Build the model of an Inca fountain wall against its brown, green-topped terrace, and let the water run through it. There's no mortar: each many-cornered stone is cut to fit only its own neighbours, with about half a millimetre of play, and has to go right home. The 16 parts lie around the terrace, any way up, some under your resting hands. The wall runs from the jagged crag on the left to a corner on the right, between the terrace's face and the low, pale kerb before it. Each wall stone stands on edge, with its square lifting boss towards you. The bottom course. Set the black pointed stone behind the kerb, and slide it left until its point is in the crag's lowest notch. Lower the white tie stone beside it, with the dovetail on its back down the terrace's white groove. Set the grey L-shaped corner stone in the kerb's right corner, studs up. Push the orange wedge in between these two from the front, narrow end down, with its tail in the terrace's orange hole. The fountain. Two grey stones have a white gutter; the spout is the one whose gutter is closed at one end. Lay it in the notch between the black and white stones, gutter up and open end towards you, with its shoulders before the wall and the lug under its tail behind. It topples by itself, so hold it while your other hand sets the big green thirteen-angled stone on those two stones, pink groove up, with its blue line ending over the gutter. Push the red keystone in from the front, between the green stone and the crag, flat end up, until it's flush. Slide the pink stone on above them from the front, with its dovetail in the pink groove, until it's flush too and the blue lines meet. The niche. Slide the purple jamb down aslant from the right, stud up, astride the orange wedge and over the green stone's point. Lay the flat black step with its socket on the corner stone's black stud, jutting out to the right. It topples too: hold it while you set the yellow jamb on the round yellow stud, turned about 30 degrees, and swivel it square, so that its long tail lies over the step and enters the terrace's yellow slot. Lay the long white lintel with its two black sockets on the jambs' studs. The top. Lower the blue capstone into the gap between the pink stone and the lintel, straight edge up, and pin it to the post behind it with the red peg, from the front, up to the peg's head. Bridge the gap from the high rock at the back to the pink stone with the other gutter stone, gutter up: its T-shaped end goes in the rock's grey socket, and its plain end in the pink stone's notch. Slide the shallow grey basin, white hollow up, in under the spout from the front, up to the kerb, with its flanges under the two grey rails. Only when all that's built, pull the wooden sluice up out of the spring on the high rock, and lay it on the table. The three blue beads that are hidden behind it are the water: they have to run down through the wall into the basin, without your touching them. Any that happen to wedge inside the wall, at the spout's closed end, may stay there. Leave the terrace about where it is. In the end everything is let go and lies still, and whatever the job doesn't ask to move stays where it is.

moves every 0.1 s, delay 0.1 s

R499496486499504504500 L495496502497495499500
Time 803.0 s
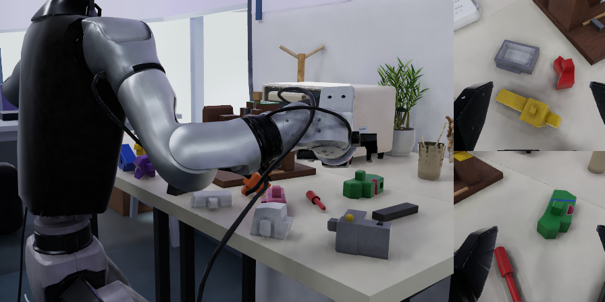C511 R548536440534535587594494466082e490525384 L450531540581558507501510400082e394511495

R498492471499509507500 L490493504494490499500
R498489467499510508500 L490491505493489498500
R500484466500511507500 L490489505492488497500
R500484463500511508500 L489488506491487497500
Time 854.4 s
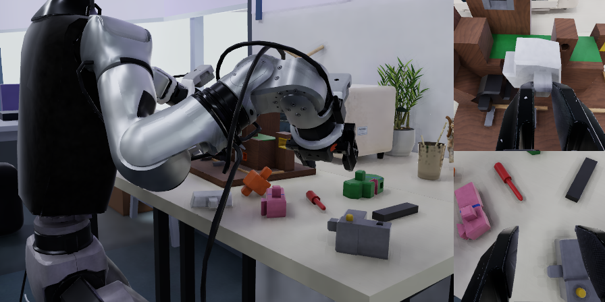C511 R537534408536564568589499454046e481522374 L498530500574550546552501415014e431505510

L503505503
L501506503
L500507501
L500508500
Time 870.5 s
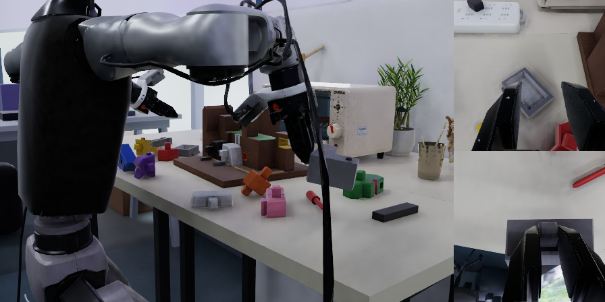C511 R529533419527596503536487592014e498492375 L468532543574549546552499415033e395499500

R481495536505490507490
R483495535504490505490e516505521
R483497536503489504490e516501523
R482499536502488503490
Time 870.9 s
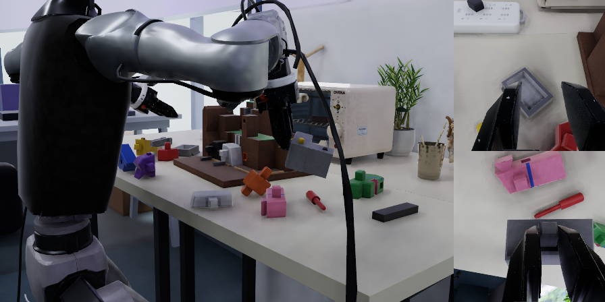C511 R523531432520597513525482595014e504497382 L468532543574549546552499415033e395499500

R481503537502487504490
R484502536500486501490
R487502536500486498490
R490503532499488497490
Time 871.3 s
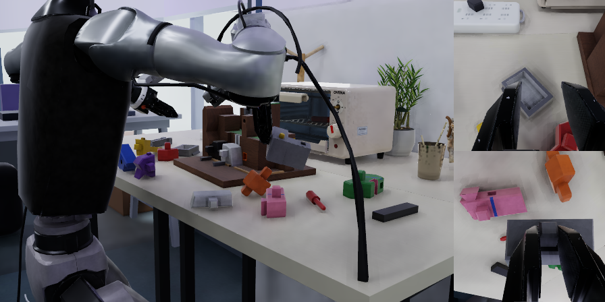C511 R516531446513597519508480598014e509499392 L468532543574549546552499415033e395499500

R490505532499487496490e508494530
R491504535498485494490e507491533
R492504528498487495490
R491507528497487493490
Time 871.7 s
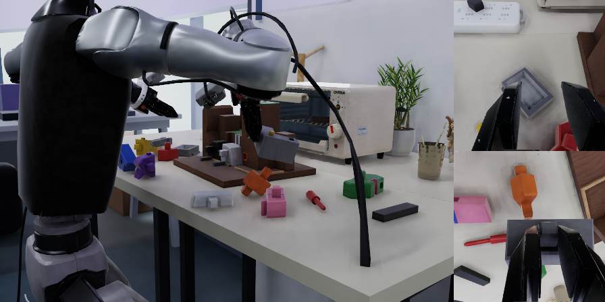C511 R511533457514597520491481598014e512498403 L468532543574549546552499415033e395499500

R493507530498485490490
R493507536498483487490e500488537
R496507534497483486490e498483535
R497508529495484485490
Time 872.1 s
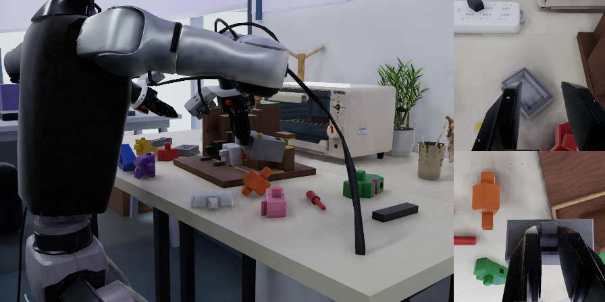C511 R508536468520596520471486595014e512498414 L468532543574549546552499415033e395499500

R496511527495485485490
R501505517498491488490
R505503516500495492490e495488516
R506503516501498495490e495487514
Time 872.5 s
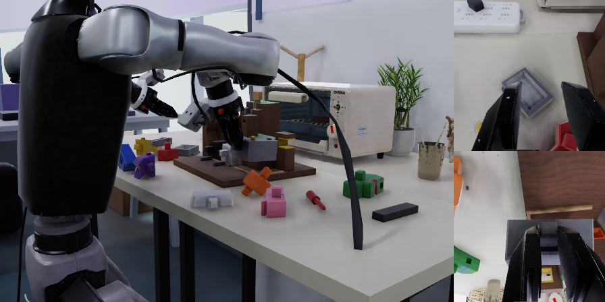C511 R505540475529594519454496589014e510496424 L468532543574549546552499415033e395499500

R504505517500498496490
R502506514
R503502512501499497490
R503499512501499497490
